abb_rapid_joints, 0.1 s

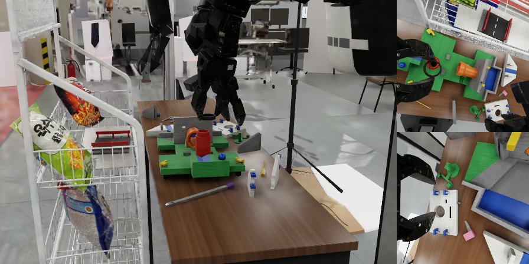R joints 73 -144 -33 -94 -150 52 -31, 291 -274 58, -30 -10 -95, 31 -95 0, 67. L joints -83 27 -84 -99 64 74 -16, 447 1 163, 8 -29 -95, -97 -22 -1, 41. Camera 698 1046 438, -20 -94 -29, -98 21 0
T_ROB_R: MoveAbsJ [72.7,-143.7,-33.1,-93.8,-150.2,51.6,-31.4], vmax, fine, tool0;
T_ROB_R: g_MoveTo 66.9;
T_ROB_L: MoveAbsJ [-83.4,26.8,-84.4,-99.1,64.3,73.9,-16.4], vmax, fine, tool0;
T_ROB_L: g_MoveTo 40.8;

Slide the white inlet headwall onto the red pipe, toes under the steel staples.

T_ROB_R: g_MoveTo 67.4;
T_ROB_L: MoveAbsJ [-85.3,26.6,-87.5,-97.6,60.9,71.1,-21.0], vmax, fine, tool0;
T_ROB_L: g_MoveTo 21.6;
